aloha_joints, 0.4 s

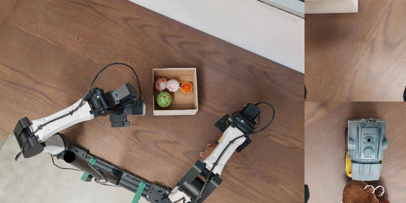R joints -16 103 82 -64 4 11, 332 -356 120, 7 -9 -99, -45 -89 5, 91. L joints -39 83 74 -64 3 28, 239 53 188, 21 -21 -95, -90 -43 -10, 90. Camera 24 -155 1428, 22 10 -97, 42 -91 0
[-0.678, 1.446, 1.296, -1.124, 0.056, 0.482, 0.99, -0.274, 1.792, 1.427, -1.116, 0.065, 0.189, 1.00]

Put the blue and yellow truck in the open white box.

[-0.683, 1.381, 1.256, -1.118, 0.022, 0.462, 1.00, -0.280, 1.799, 1.443, -1.120, 0.085, 0.199, 1.00]
